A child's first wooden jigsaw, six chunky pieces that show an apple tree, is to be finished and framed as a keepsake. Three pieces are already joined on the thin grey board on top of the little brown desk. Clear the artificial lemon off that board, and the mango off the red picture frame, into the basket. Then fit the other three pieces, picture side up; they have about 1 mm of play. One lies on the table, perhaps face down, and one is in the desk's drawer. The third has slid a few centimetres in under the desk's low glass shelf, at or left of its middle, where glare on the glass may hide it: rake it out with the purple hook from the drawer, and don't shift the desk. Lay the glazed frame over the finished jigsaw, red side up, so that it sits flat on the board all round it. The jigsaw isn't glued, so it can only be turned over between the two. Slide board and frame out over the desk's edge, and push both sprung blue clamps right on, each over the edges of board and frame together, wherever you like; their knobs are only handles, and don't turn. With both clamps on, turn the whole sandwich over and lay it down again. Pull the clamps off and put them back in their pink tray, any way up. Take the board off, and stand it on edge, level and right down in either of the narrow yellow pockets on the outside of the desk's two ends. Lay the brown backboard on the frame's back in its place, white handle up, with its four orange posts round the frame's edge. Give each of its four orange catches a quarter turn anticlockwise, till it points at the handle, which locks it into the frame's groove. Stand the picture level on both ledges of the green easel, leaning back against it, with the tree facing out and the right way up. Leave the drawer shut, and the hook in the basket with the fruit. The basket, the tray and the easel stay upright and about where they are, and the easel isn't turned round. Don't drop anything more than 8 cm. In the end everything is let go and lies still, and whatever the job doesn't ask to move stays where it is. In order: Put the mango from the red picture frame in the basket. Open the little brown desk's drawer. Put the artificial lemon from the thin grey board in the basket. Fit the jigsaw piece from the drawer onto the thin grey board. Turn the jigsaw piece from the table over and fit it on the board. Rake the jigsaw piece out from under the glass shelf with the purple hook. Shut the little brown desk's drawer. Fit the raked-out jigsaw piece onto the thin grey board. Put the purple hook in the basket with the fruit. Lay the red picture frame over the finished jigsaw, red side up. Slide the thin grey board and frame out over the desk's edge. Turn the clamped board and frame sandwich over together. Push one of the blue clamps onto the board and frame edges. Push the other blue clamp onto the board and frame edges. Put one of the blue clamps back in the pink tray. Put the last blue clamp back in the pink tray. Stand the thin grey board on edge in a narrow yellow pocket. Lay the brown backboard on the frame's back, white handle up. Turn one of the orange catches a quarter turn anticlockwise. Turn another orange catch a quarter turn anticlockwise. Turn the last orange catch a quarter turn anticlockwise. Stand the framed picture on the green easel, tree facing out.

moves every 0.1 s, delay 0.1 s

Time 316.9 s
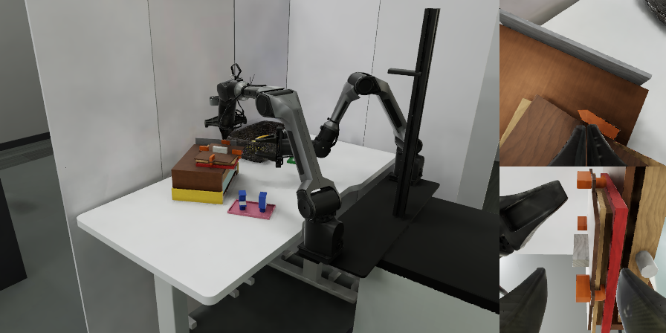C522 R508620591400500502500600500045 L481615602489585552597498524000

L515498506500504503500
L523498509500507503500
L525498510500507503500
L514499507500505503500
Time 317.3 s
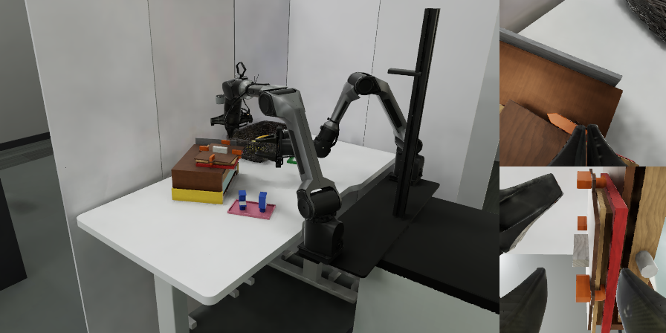C522 R508620591400500502500600500045 L487614605491585552598498519000

L503499503501502502500
L495507500
L492514499
L491519499
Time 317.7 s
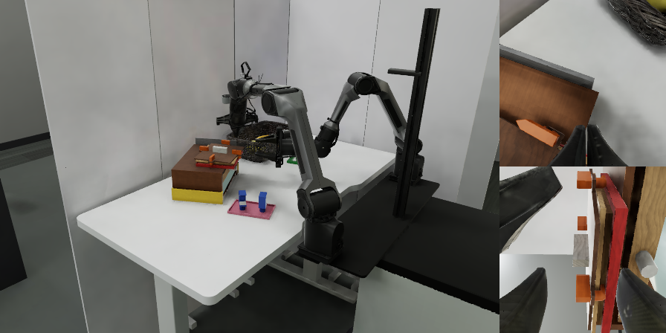C522 R508620591400500502500600500045 L491615606493585552599498516000

L490519499
L490515500
L491509500
L490506500
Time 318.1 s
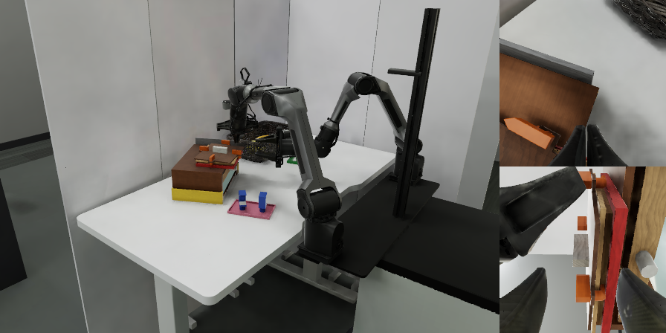C522 R508620591400500502500600500045 L491620606493585553599499515000

L488505500
L485504500499499502500
L483504501
L482503501
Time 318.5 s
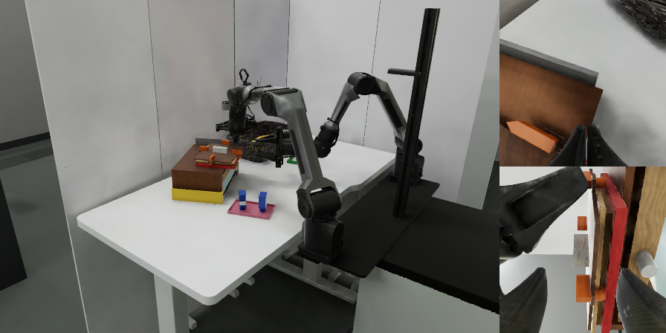C522 R508620591400500502500600500045 L490620606493584553599499516000

L484503500
L484503499
L484503499
L486504499
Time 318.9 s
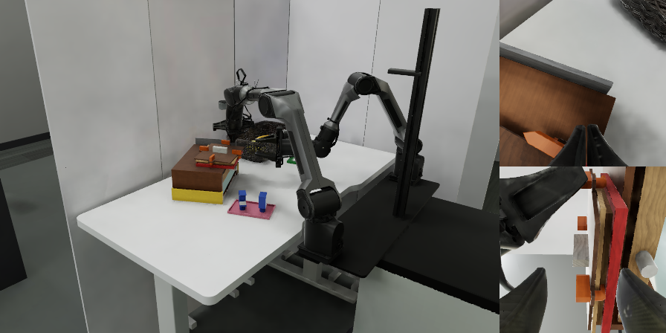C522 R508620591400500502500600500045 L488620607492584553599499516000

L488504498
L490504498
L491505497
L492505497
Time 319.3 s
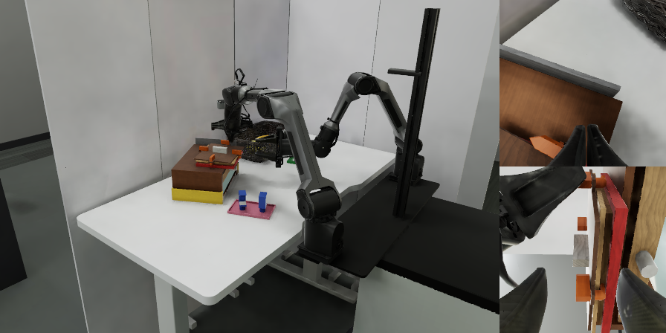C522 R508620591400500502500600500045 L486620608492584553599499516000

L492505497
L492504497
L493504497
L495504498
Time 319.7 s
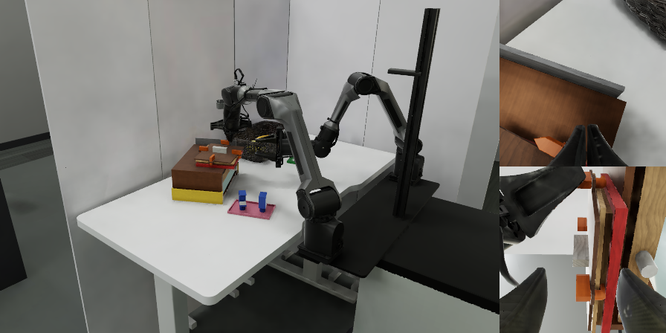C522 R508620591400500502500600500045 L486620608492584553599500516000

L498505498
L498505498
L499504498
L499504498
L499504498
L499504499
L499503499
L500503499
L500503499
L500503499
L500503499
L500503499
L500502499
L500503499
L500502499
L500502499
L505501498
L510500498500499500500
L514501496500498500500
